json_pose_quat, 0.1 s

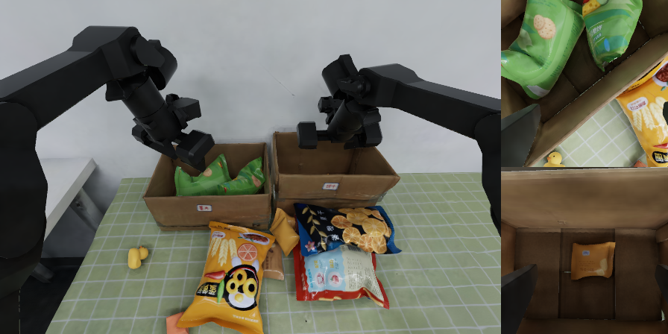R 553 -156 189, 46 -1 -89, 1 -100 1, 85. L 453 187 238, 12 -23 -97, -59 -80 12, 86. Camera 77 47 570, 73 1 -68, -1 -100 -2
{"right": {"position": [0.553, -0.156, 0.189], "rotation": [0.005, 0.972, 0.006, 0.235], "gripper": 0.085}, "left": {"position": [0.453, 0.187, 0.238], "rotation": [0.094, 0.943, -0.305, 0.093], "gripper": 0.086}}

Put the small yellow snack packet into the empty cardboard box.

{"right": {"position": [0.535, -0.158, 0.246], "rotation": [0.006, 0.965, 0.006, 0.261], "gripper": 0.086}, "left": {"position": [0.452, 0.187, 0.238]}}
